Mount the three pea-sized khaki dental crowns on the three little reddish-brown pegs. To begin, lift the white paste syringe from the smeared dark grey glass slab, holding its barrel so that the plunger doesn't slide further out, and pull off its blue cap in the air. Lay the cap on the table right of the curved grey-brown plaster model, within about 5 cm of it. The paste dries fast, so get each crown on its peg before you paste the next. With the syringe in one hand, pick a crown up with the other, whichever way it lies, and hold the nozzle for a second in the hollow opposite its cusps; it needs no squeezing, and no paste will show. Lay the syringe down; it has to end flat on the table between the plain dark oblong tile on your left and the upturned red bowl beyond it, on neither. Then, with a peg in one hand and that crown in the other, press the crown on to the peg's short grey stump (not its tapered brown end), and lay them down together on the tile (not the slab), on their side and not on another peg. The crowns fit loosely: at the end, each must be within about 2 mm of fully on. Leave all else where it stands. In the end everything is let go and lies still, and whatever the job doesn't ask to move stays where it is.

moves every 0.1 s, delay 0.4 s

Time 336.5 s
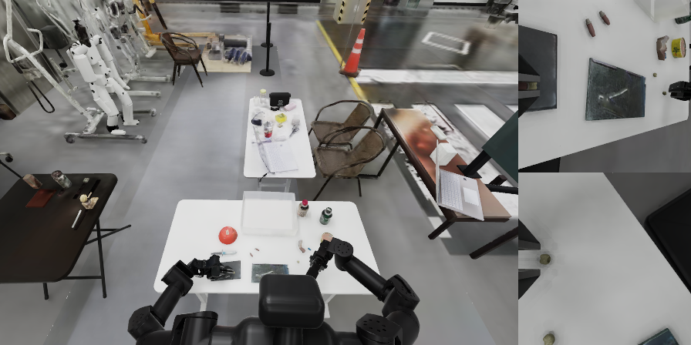C548 R581811360500600500418500558020e626726296 L471812354582557506507501400009e412738278

hold
L501502500
L502502500
L502502499
L502503499
L502503499499500501514
L501502498499500501514
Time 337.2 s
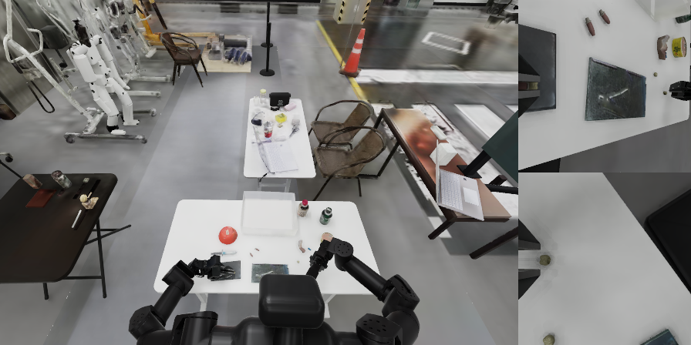C548 R581811360500600500419500558020e626726296 L472812354582557506507501400009e413738279

L500502498499500500511
L499502497
L499502498
L499502498
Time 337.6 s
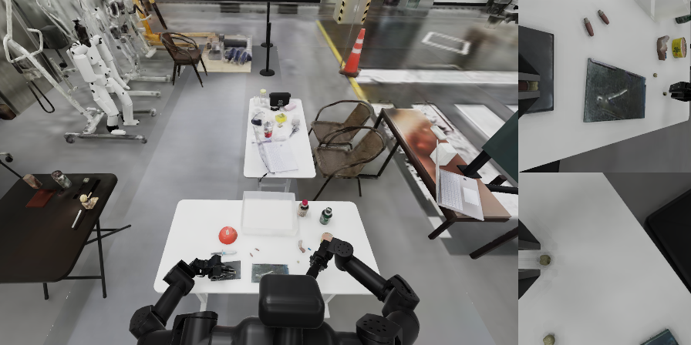C548 R581811360500600500419500558020e626726296 L472812354582557507507501400018e413738279

L499502498
L499502498
L500501498
L498495498
L497489498
L494480511500500506500
L492473524500500511500
L489479544501500519510
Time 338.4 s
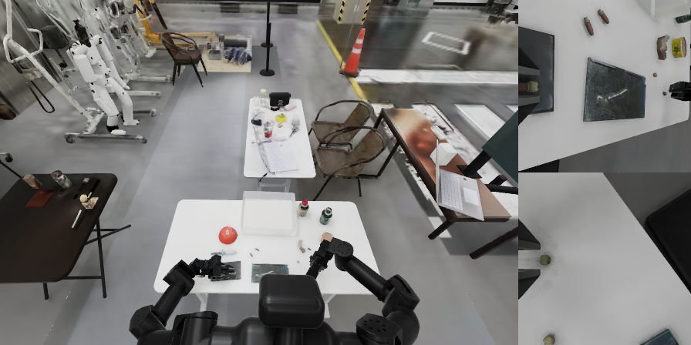C548 R581811360500600500419500558020e626726296 L472812353582557506507500400021e412737279

L486490557500500526510
L491492559499501525511
L494491556500501522507
L497497538501501513505
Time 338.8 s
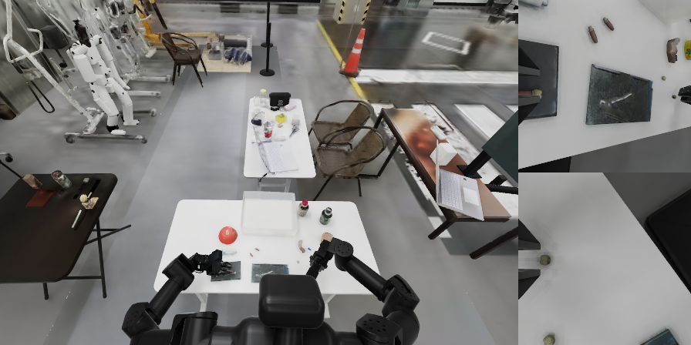C548 R581811360500600500419500558020e626726296 L467808361569572504508498400024e410733284

L501501521501501505500
L500503508
L502498504
L502496503
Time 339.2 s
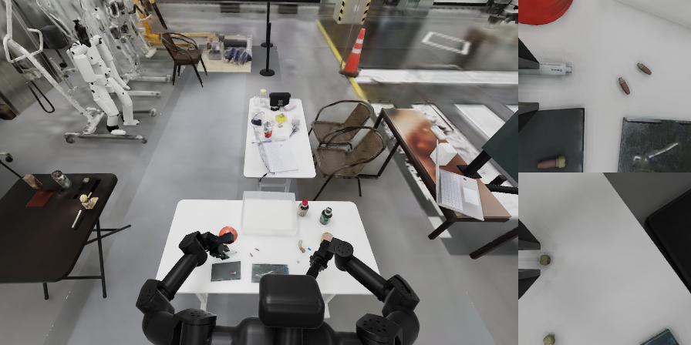C548 R581811360500600500419500558020e626726296 L464808380544590503508500400035e416732298

L502496503
L502496503
L502496503
L502497502
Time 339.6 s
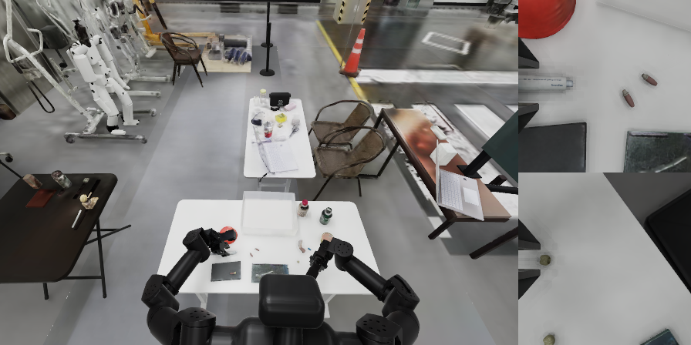C548 R581811360500600500419500558020e626726296 L463809381542591503507500400036e418732301

L501498501
hold
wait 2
R500501500500503500500 L500506501500499500500
R500502500500505500500 L500513501
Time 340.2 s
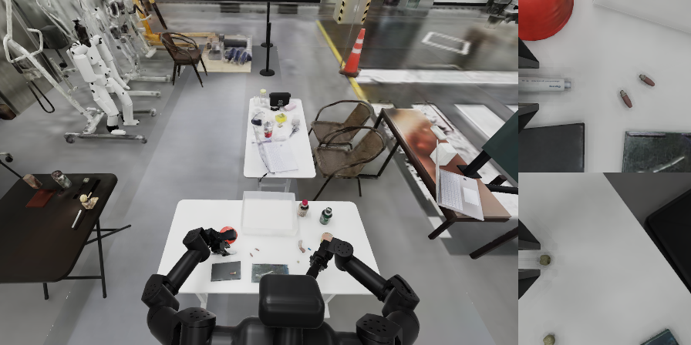C548 R581811360500600500419500558020e626726296 L464809382542591503507500400036e418732301

R499503499499507500500 L501514500500499501496
R499504499499510500500 L500513499
R499507499500506501500 L500510499
R498510498 L500509499
R500509499 L501506499
R499507498 L500504499
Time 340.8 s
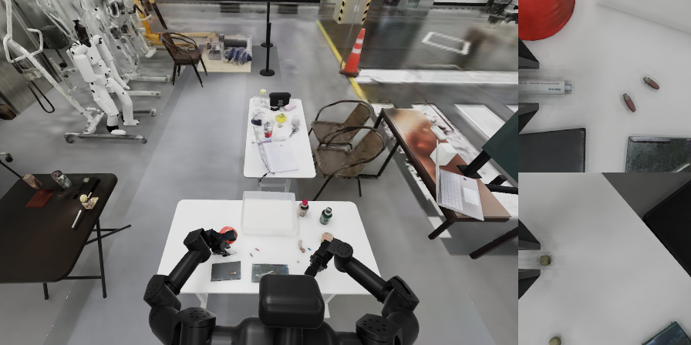C548 R581812360501600500426501567020e626727295 L464813382542591504508501400033e420733302

R500504499 L500502499500500500468
R500502499 L500502499500500500468
R500501499500500500480 L500502499500500500480
R499501499500499500480 L500502499500500500484
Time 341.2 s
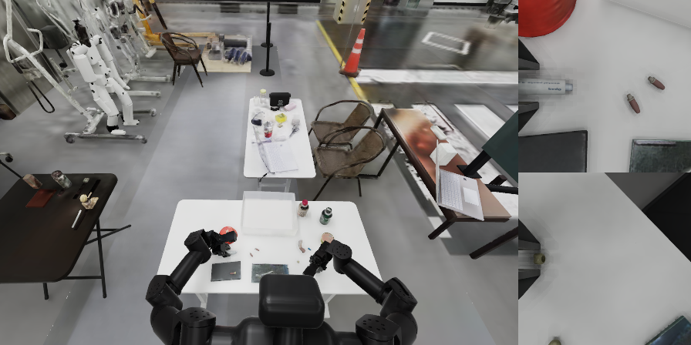C548 R581816360500600500427500568020e625729294 L464814382542591504508500400033e421734302

R499501500500499500489 L500502499499500500484
R499500500500500500490 L500502499499500500484
R500500500500500500490
R500501499 L500502499
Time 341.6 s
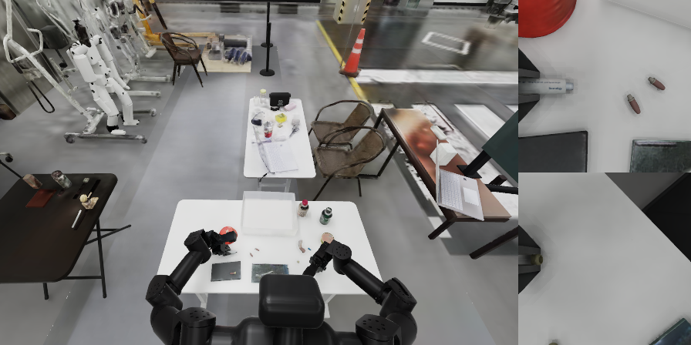C548 R581816360500600500427500568010e625729294 L464815382542591504508501400017e421734302

L500502499
L500502498
L500502498
L500501498
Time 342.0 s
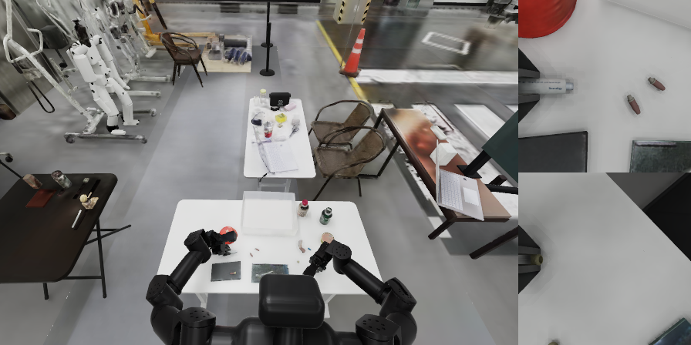C548 R581816360499600500427500568010e625728294 L464815383542591504508500400017e420734302

L500501498
L500502498
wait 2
R500491499 L500496499
R500482499 L501492499
R493468505508498505490 L503478500
R485458509515496511490 L506467501500499499490
R479464509521494516490 L521465498498495492490
R475474509525492519490 L535468493494491487490
R475481505524492519490 L543477489492488484490
R475482505523492519490 L548481489491487482490
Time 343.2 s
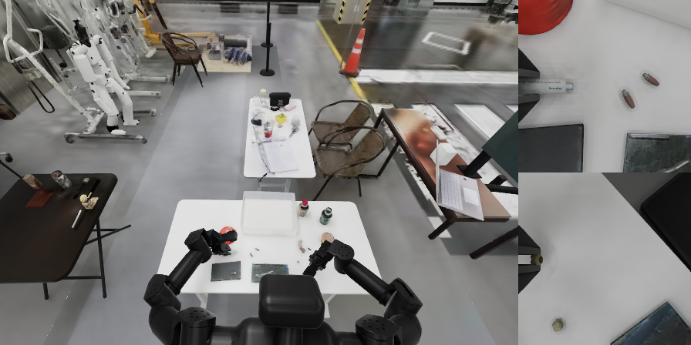C548 R576805361491599510424487564010e630726290 L465808381542591502509498400017e419733301

R474482506524492519490 L548485487490487482490
R474482507524492519490 L548484489491486482490
R473482506523492520490 L547484488491486481490
R474482507524493520490 L547484488490486481490
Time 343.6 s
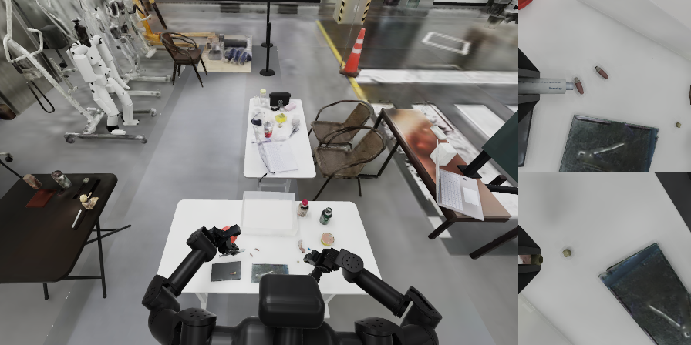C548 R563794367461581544428444541010e636723281 L482799375560580499523482405017e420736298

R473483507524493519490 L546485488490486482490e532527480
R471484507524492520490 L546484488491487482490e537527477
R466486510522493518490 L539486490492488483490
R462489512519494516490 L532488492493489486490
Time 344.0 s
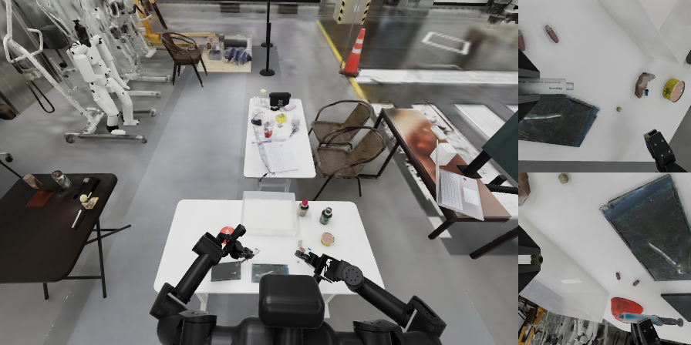C548 R551784371436544562446416504010e635726276 L502793369579562502534459415017e429744293

R467494511510497510490 L521492495495492491490
R476501511502500503490 L513494497497495494490
R488499507 L503495501499497497490
R497498504 L500496502e496499501
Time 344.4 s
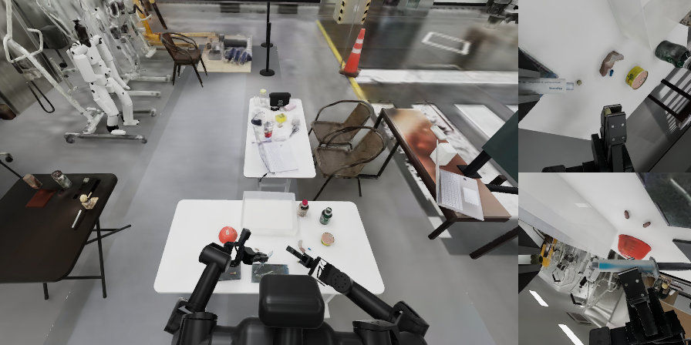C548 R537778375422503562471410468010e627735278 L519789363589544509536441428017e440753285

R502498503 L498497503e495498503
R501498502 L497499503
R501498502 L498498504
R501498502 L498498503
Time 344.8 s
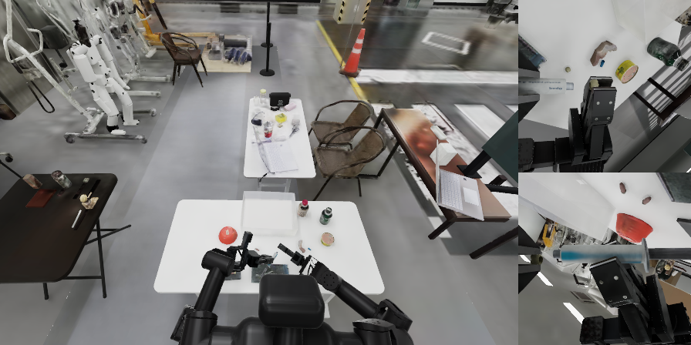C548 R531778377421500562473410466010e621740281 L523787362591539511536436432017e445755281

R501499502 L499498503
R501499502 L499498502
L499499501
hold
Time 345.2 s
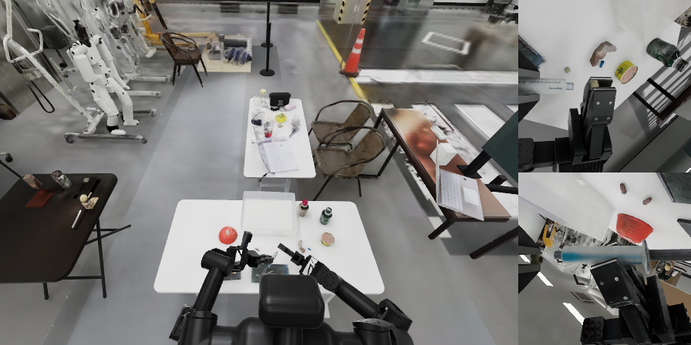C548 R531778377421500562473410466010e621740281 L522787362591539511536436432017e444755281

hold
hold
L500498502
L500496504
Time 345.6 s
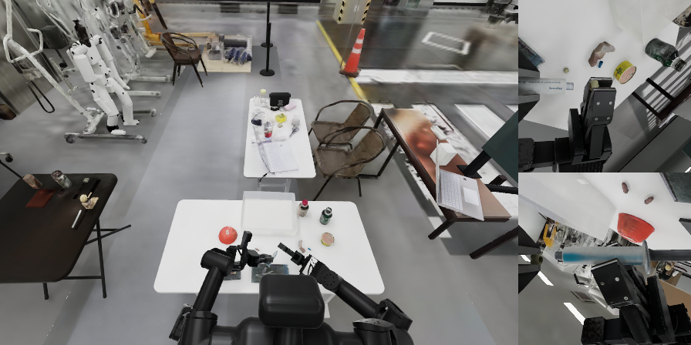C548 R532778378422500562473410466010e621740281 L522787363591539512536436432017e444755282

L500495506
L501496506
L502497505
L503498503e495497507
L504498503e494497507
L502500502
L503499502
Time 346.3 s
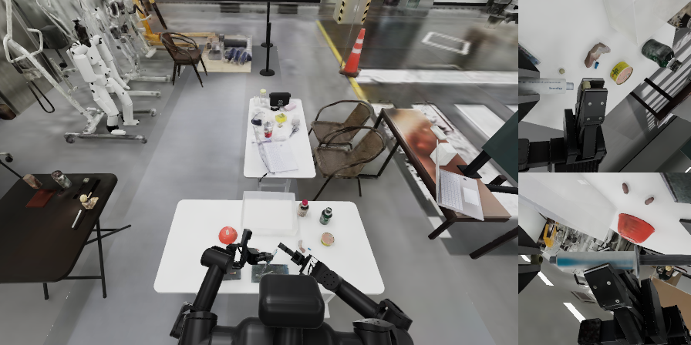C548 R532778378422500562473410466010e621740281 L522785365591539512536437432017e443754284

L503500502
L503499502
L504499502
L504499502
